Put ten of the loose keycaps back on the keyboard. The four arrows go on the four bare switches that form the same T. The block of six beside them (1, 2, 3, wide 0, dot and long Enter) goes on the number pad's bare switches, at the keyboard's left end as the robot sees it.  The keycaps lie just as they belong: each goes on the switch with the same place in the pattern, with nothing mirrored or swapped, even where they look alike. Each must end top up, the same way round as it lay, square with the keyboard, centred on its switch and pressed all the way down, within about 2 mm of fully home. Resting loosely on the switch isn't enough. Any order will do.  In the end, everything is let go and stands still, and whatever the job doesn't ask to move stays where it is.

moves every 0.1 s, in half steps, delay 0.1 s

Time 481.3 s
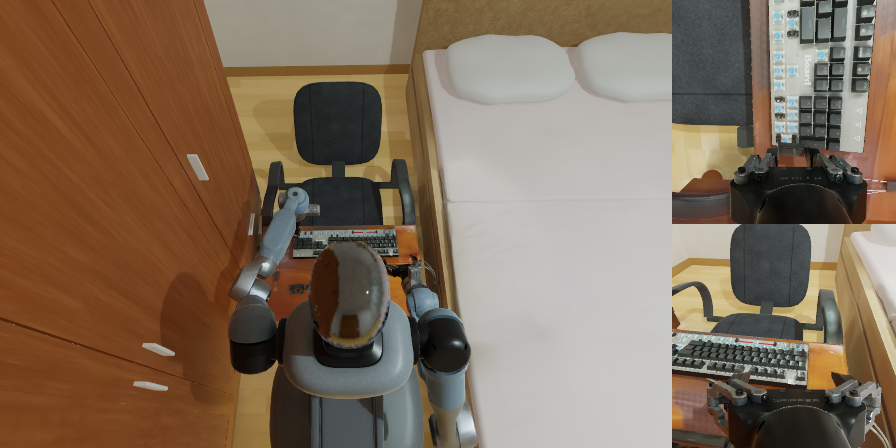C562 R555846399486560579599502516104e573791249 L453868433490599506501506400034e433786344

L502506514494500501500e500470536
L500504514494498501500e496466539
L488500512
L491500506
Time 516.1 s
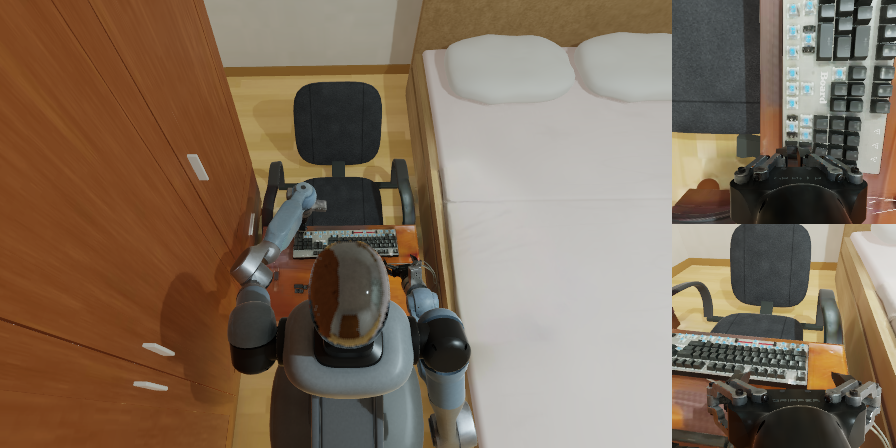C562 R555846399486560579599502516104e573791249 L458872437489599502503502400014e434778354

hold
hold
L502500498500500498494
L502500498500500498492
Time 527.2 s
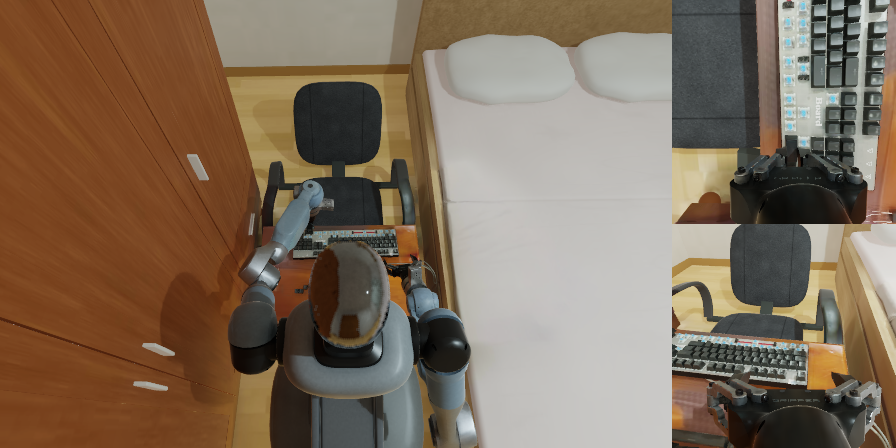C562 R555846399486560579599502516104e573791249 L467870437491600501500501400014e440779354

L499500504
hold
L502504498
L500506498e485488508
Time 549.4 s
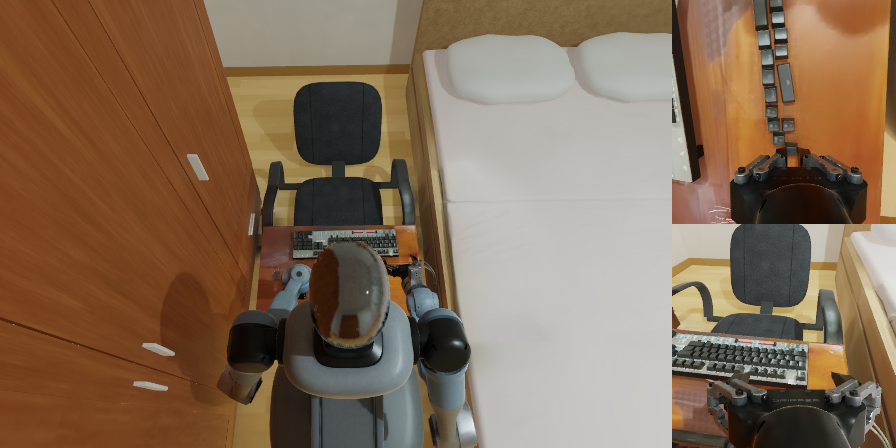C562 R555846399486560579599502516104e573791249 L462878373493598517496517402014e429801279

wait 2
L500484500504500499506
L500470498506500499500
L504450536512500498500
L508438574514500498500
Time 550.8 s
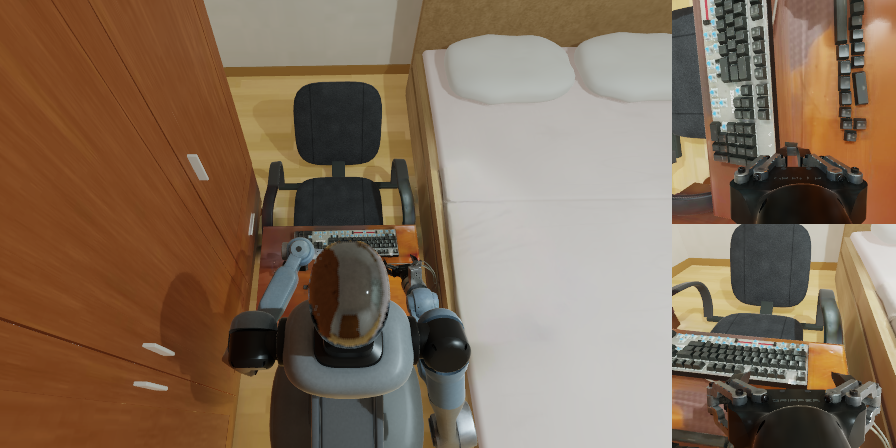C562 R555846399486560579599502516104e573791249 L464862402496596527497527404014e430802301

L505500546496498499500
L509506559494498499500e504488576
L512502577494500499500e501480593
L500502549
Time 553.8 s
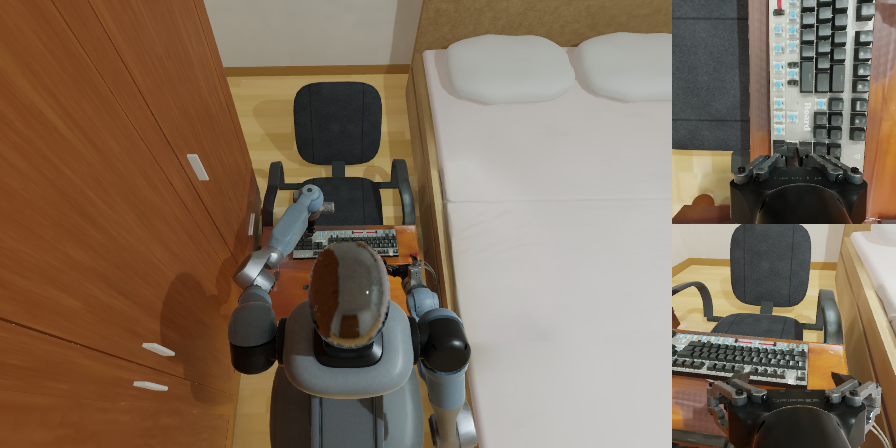C562 R555846399486560579599502516104e573791249 L469870432494600501502502400014e436781351

L500508500
L502510498
L500510498e489492506
L500508498e489490506
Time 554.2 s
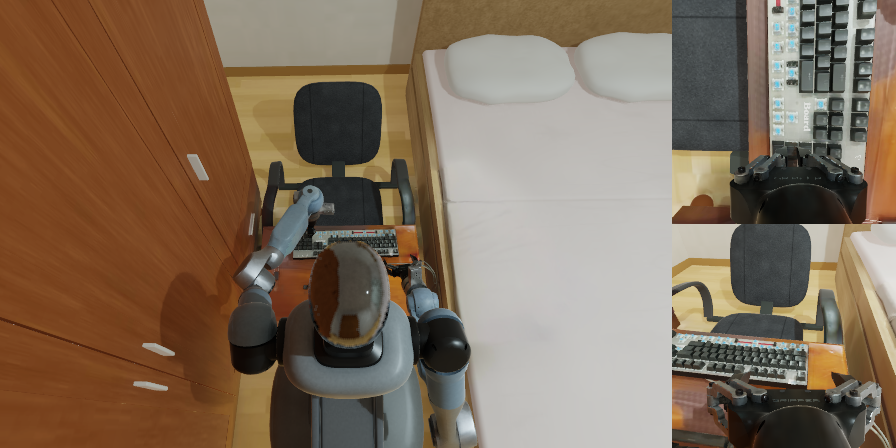C562 R555846399486560579599502516104e573791249 L469871432494600501502502400014e436781351

hold
hold
hold
hold
L500502500e500500500
L500500500e500500500
Le500500500
Le500500500
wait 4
L500500500500500500514
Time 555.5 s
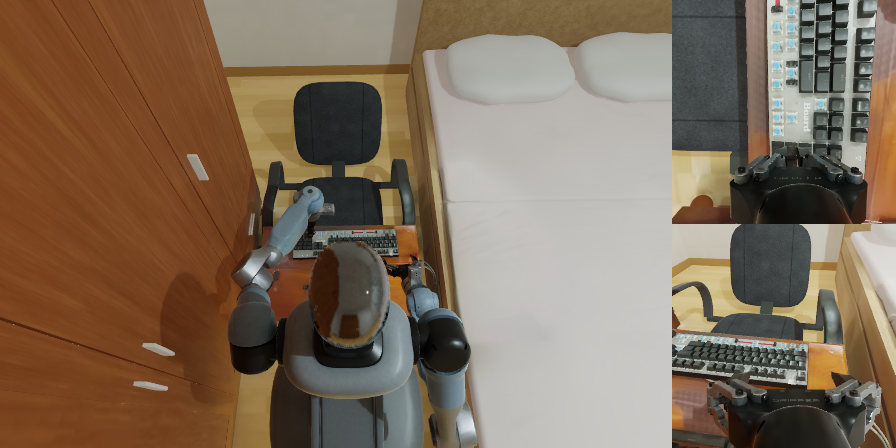C562 R555846399486560579599502516104e573791249 L469872432493600501502502400014e434780352

hold
hold
L500500498500500500494
L499500496500500500492
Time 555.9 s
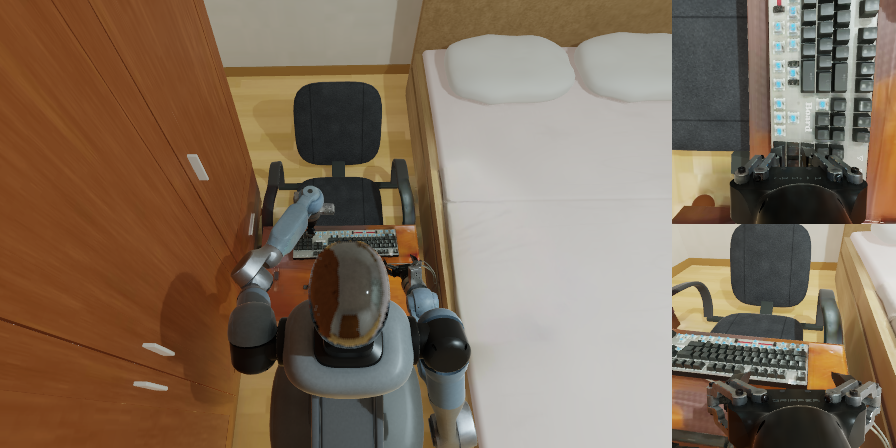C562 R555846399486560579599502516104e573791249 L469872432493600502502502400025e434780352

L500500498500500500494
hold
hold
hold
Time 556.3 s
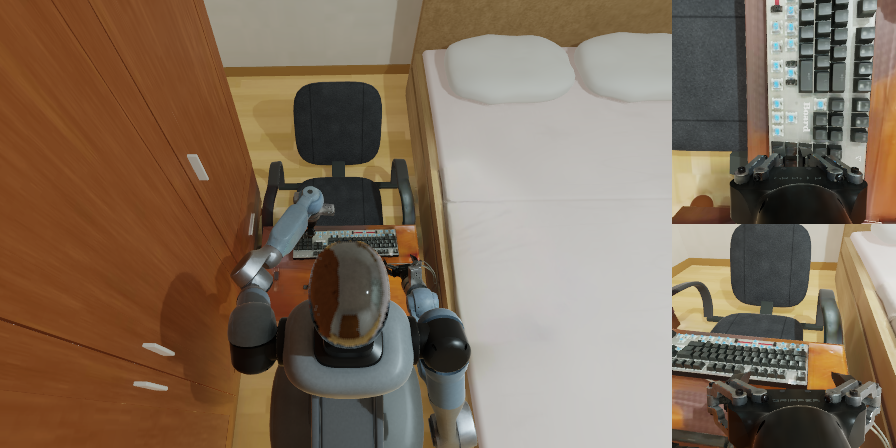C562 R555846399486560579599502516104e573791249 L468872432493600502502502400019e434780352

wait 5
L500492500e498498502
L500478498e492496501
L500472498e490494502
L500484502e494496503
L500496502
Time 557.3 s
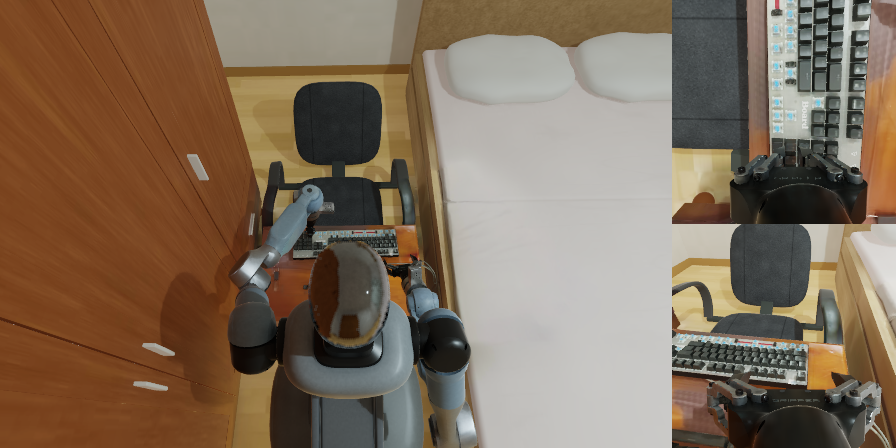C562 R555846399486560579599502516104e573791249 L468868432493600502502502400019e432780351

L500500498
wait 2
L508490476511492504506
L517480453524484508506
L527480429527492504500
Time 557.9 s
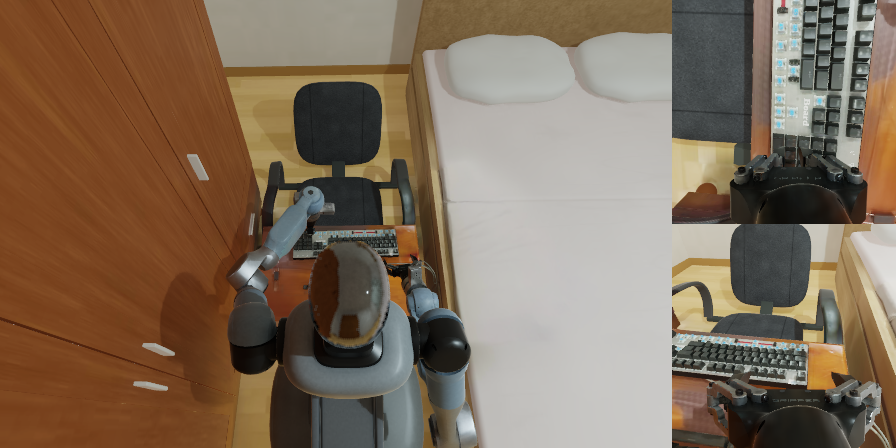C562 R555846399486560579599502516104e573791249 L468866430490599507507508401021e430782347

L528480423526502500500
L525482425523500494500
L517486426519504495500
L508490424515508494500
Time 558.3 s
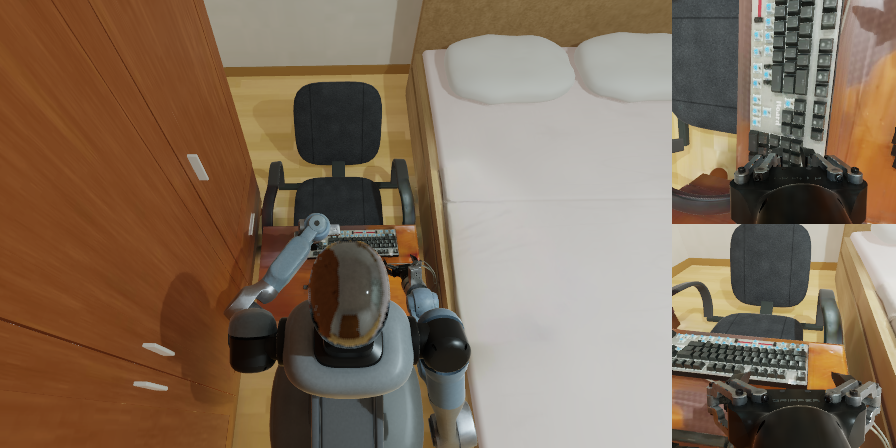C562 R555846399486560579599502516104e573791249 L471863417488596525508526404024e428795325

L500492423515508496500e489528380
L498492452510504498500e514526411
L503504445503504495500
L495508442506506497500
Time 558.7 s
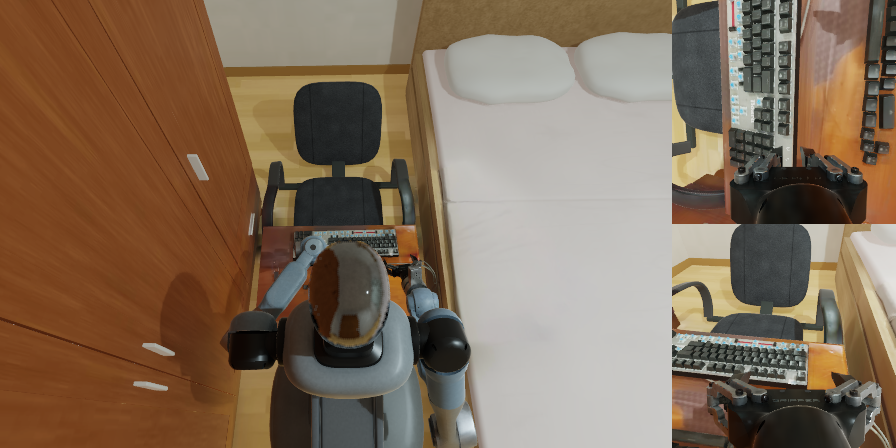C562 R555846399486560579599502516104e573791249 L471861405491594534504534406024e427801305

L486516423504508497500e498506395
L494510448e526510419
L495518454495502497500
L491526453492504499500
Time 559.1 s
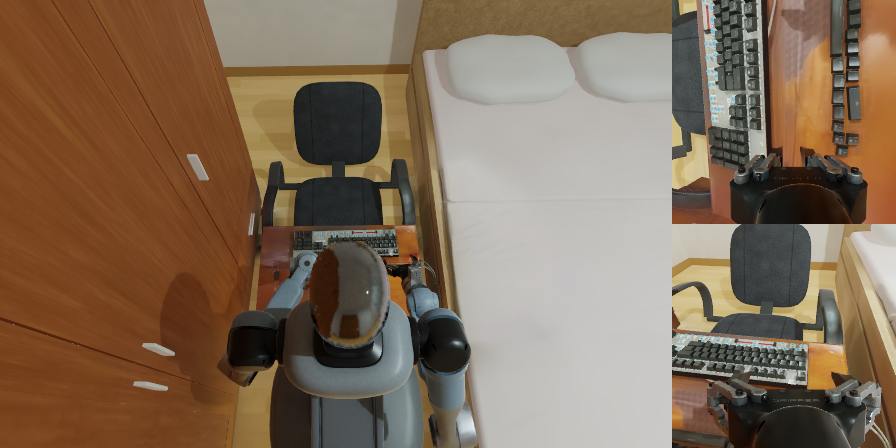C562 R555846399486560579599502516104e573791249 L469864394494593536500536407024e427802290

L485534444490504500500e507498452
L487526457492504499500e515500457
L493522467490502500500
L494520475490502500500
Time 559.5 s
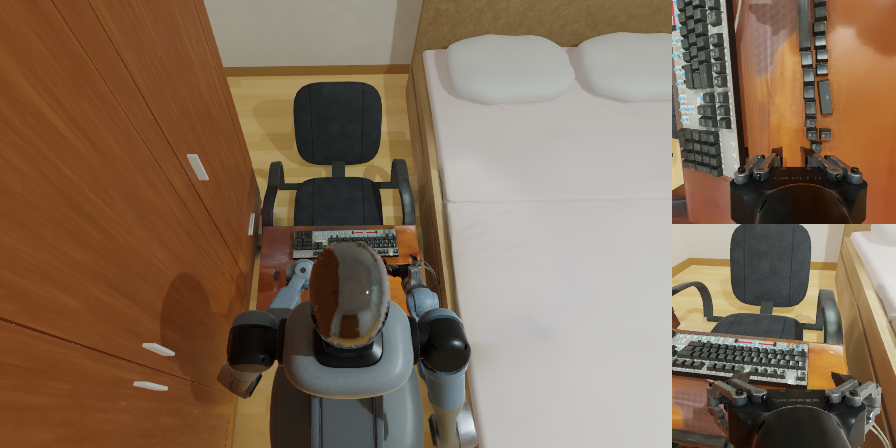C562 R555846399486560579599502516104e573791249 L467869384495595530497530405024e428801283

L495520479490502500500
L493518483490502500500
L494514487492502501500
L493510491494500501500
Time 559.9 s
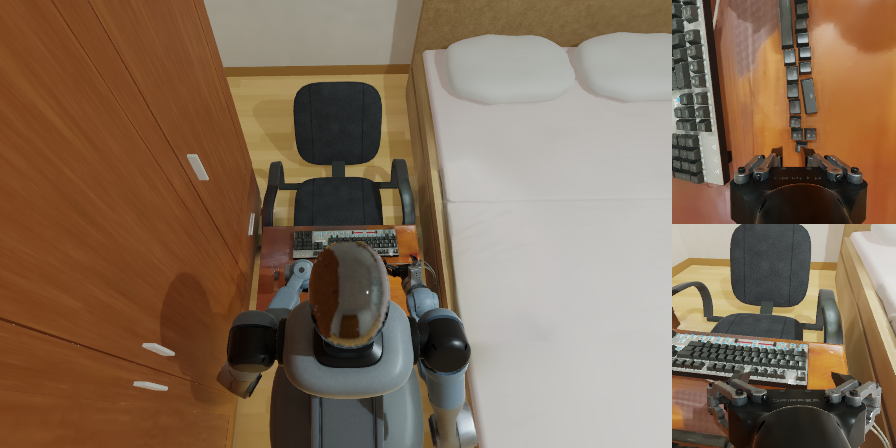C562 R555846399486560579599502516104e573791249 L466873380496597523496523403024e428801283

L494510489494502501500
L494512489494502501500
L494512489494500501500e504502501
L496508490
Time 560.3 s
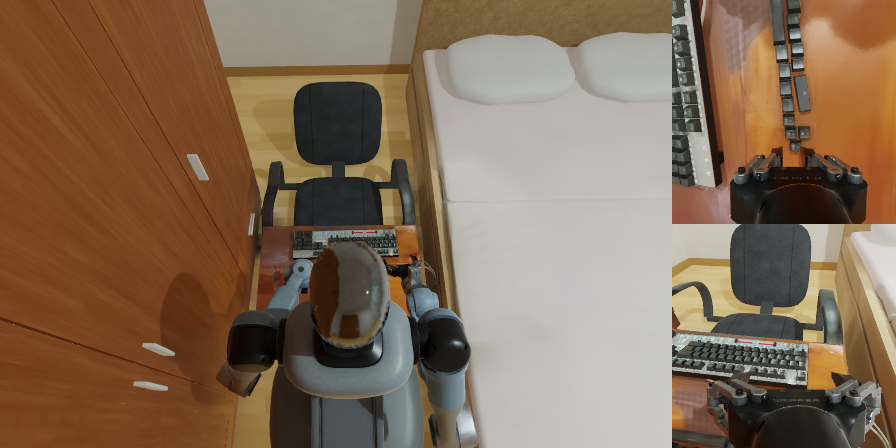C562 R555846399486560579599502516104e573791249 L465875378496598520495519402024e428801284

L499502496
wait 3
L502506500
L500512500498502500500
L500514502
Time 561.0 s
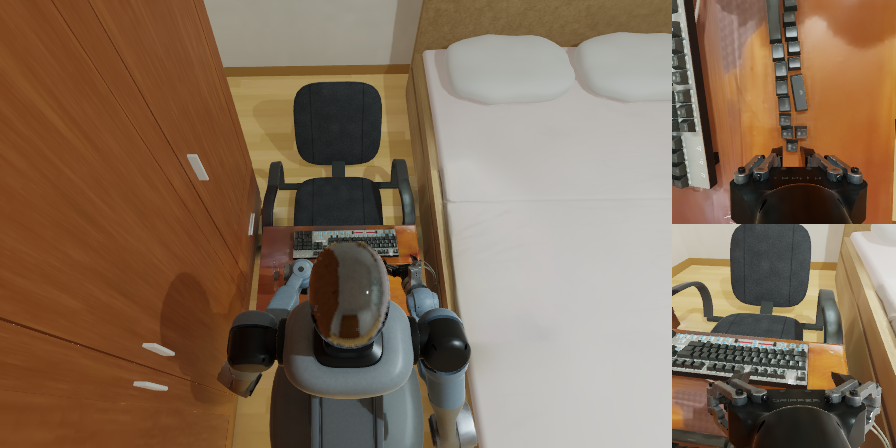C562 R555846399486560579599502516104e573791249 L465876377495598518495518402024e428801284

L501510504
L502508502
L502508502
L502504502
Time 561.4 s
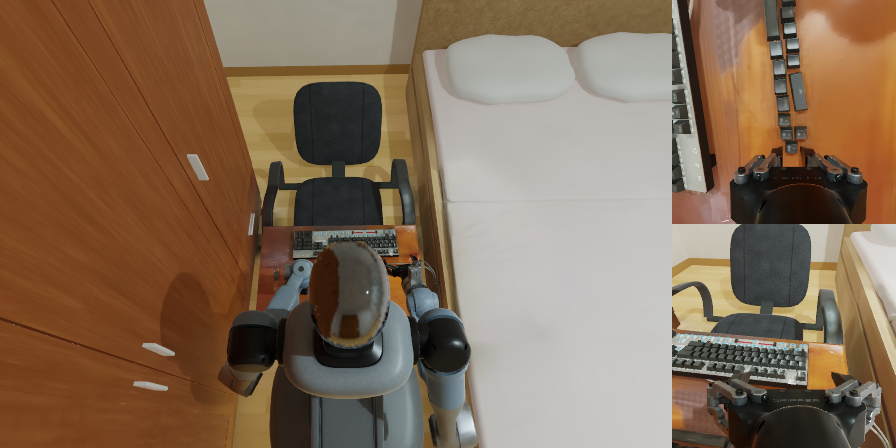C562 R555846399486560579599502516104e573791249 L465878378495598518494517402024e429801284

hold
hold
hold
L502500502500500500486
L502500500500500500486
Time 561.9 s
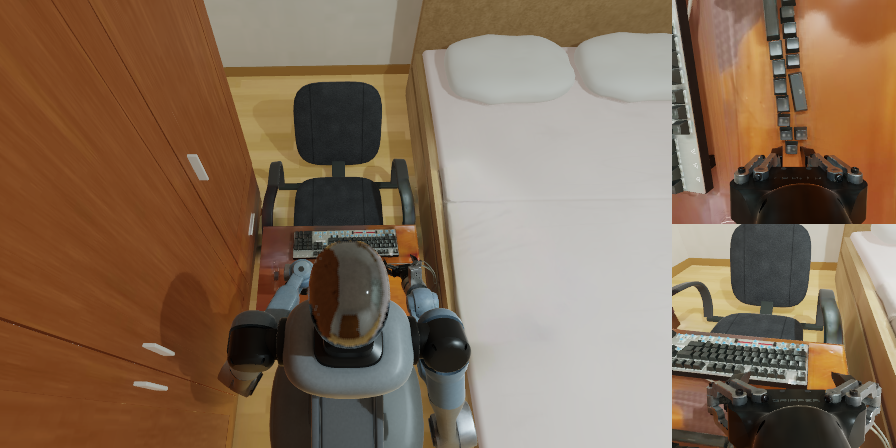C562 R555846399486560579599502516104e573791249 L465878378495598518494517402023e429802284

L500500500500500500489
hold
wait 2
L500486498504500499506
L499470496506500499500
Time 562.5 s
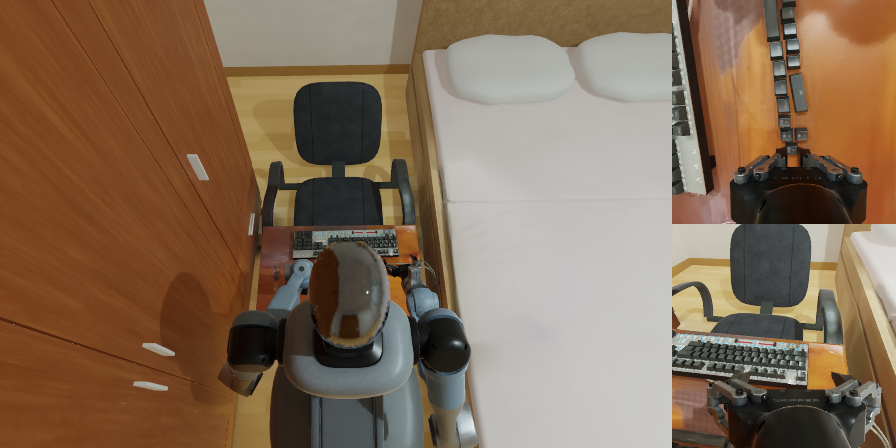C562 R555846399486560579599502516104e573791249 L465878378496598518494518402014e429802284

L503448534512500498500
L507432572516498498500
L509438586514498498500
L512454575508498499500
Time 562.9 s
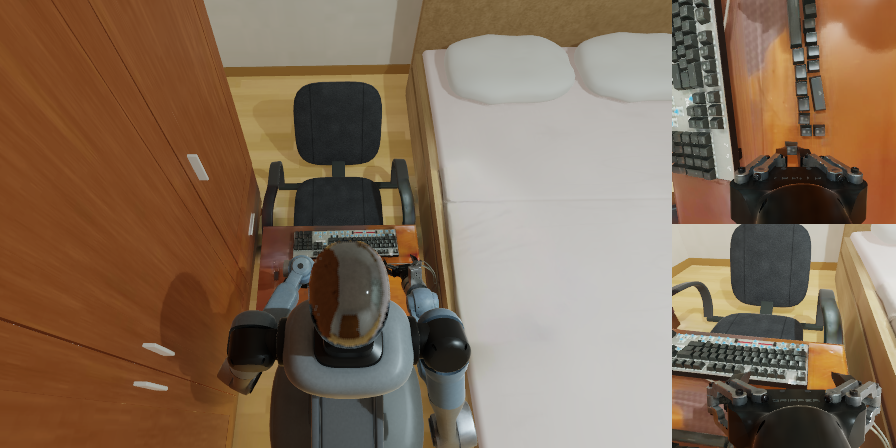C562 R555846399486560579599502516104e573791249 L466868386496597525495525403014e428802287

L509464569
L505478544
L506488548
L509496555498498500500
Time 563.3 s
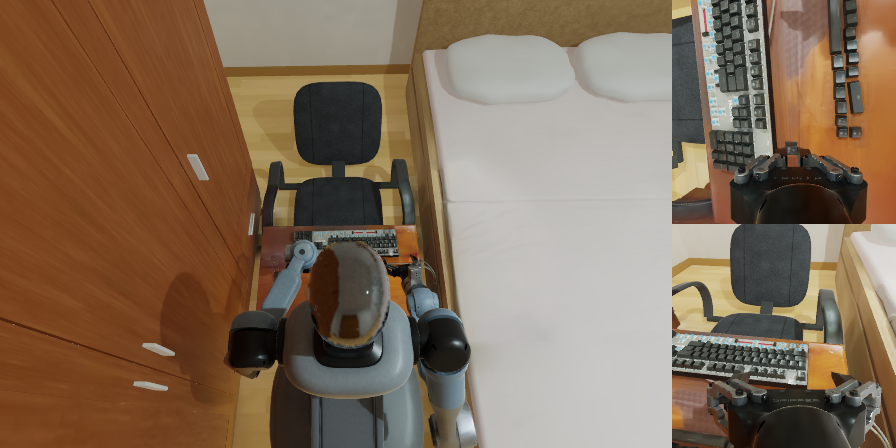C562 R555846399486560579599502516104e573791249 L468862397497596528496528404014e431802298

L512490575e505492580
L507496547e490490554
L500502549496498501500
L505510558492498499500
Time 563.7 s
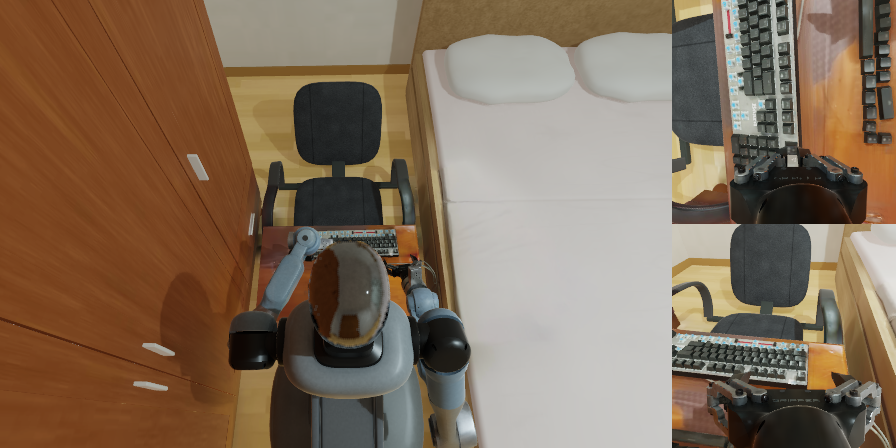C562 R555846399486560579599502516104e573791249 L470861408497596527497527404014e433801310

L510506575492496499500
L503504546e499482559
L505510544492498501500e496476565
L501518555488498504500
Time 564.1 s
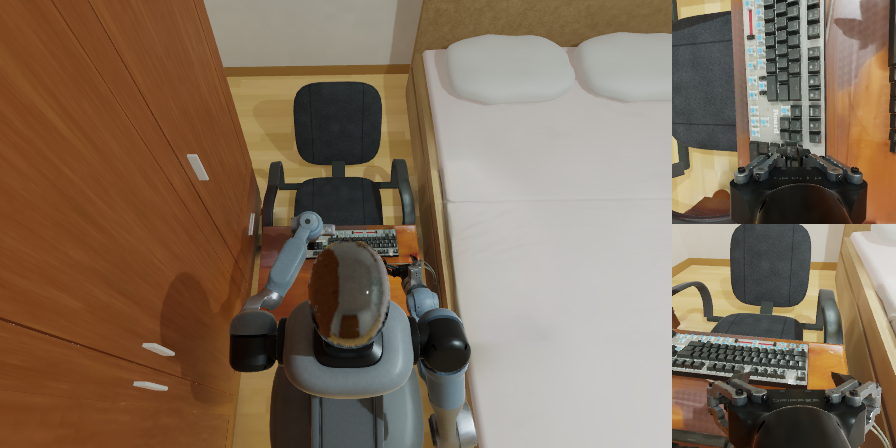C562 R555846399486560579599502516104e573791249 L472863420497598521499521402014e437798325

L506514566488496502500
L505512546490498502500
L503514534488498502500e504464564
L503516530488498500500e500460565
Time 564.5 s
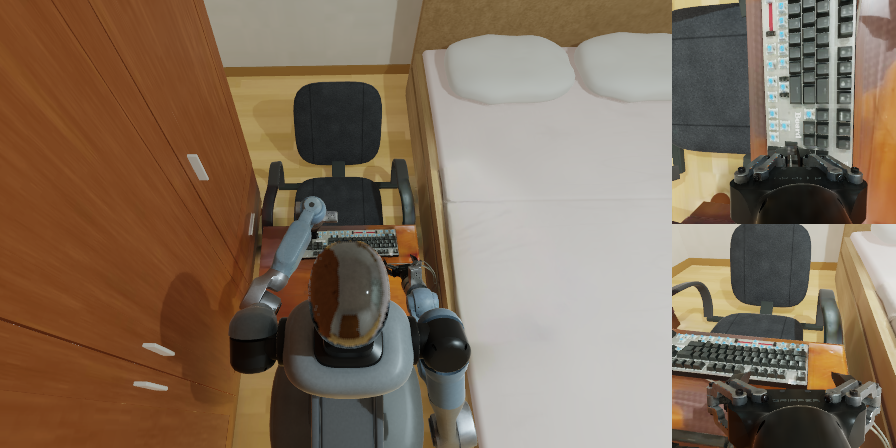C562 R555846399486560579599502516104e573791249 L474865429496599514500514401014e440793336

L493512532490498504500
L496512523490498504500
L504510515492498501500
L501508516494498501500e498470537
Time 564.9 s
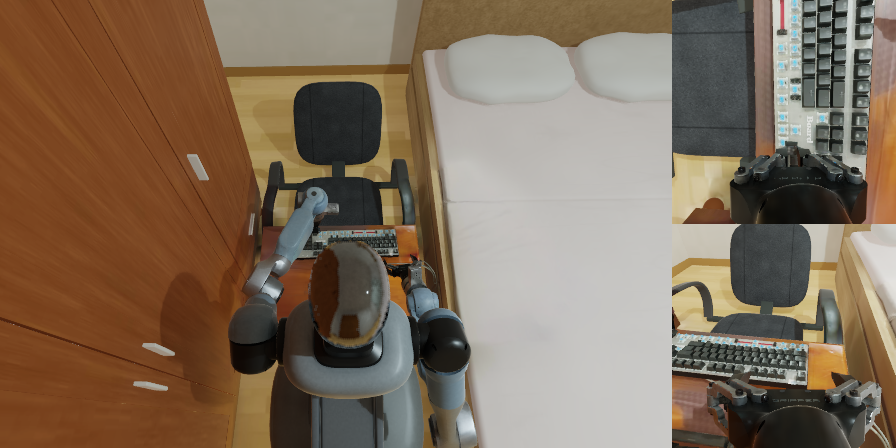C562 R555846399486560579599502516104e573791249 L474868434495600507501507400014e442787346

L500508512494498501500e494468537
L488506516495500505500
L494506515494500503500
L502504510
